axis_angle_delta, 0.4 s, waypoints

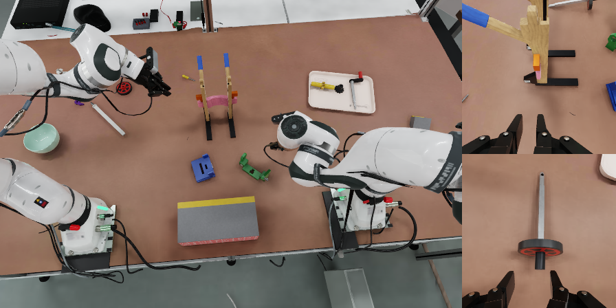R 198 -270 91, 30 -17 -94, 7 -98 20, 47. L 411 187 221, 5 -52 -85, -100 -6 -2, 21. Camera -264 -18 1050, 42 -2 -91, -8 -100 -1

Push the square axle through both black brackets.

right position: 0.6 -0.8 -0.1; rotation: -0.16 -0.70 -0.69 2.5; gripper: 4.8
left position: -0.2 0.1 0.0; rotation: 0.45 0.49 0.75 0.6
